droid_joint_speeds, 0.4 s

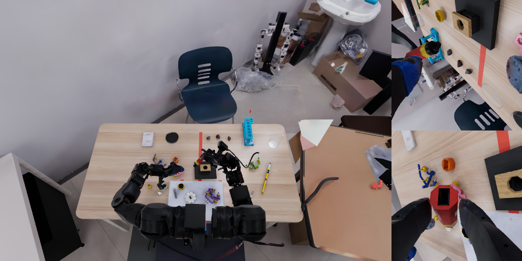R joints 23 6 -15 79 59 -29 -59, 373 -7 163, 42 59 -69, -24 -66 -71, 22. L joints -29 -47 48 63 68 22 -58, 303 122 139, 17 -82 -54, 11 56 -82, 80. Camera -139 9 1249, 53 2 -85, 1 -100 -2

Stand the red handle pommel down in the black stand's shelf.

[-0.16, 0.03, -0.27, 0.30, -0.39, -0.07, 0.30, 1.00, -0.03, 0.04, 0.02, -0.09, 0.00, 0.00, -0.05, 0.11]
